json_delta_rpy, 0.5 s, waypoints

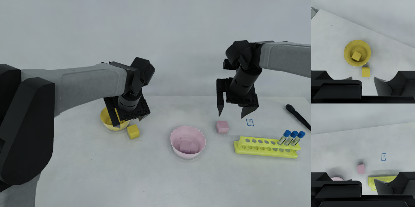R 433 -216 102, 27 -5 -96, -13 -99 1, 73. L 410 132 87, 47 21 -86, 42 -91 1, 70. Camera -18 55 586, 72 -2 -69, -1 -100 1

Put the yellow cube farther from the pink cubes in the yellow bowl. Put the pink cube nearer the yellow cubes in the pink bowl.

{"right": {"position": {"x": 4.3, "y": 5.1, "z": -20.1}, "rotation": {"roll": 0.4, "pitch": 0.9, "yaw": 0.0}}, "left": {"position": {"x": 3.3, "y": 0.9, "z": -7.1}, "rotation": {"roll": 0.5, "pitch": -1.4, "yaw": 1.0}}}
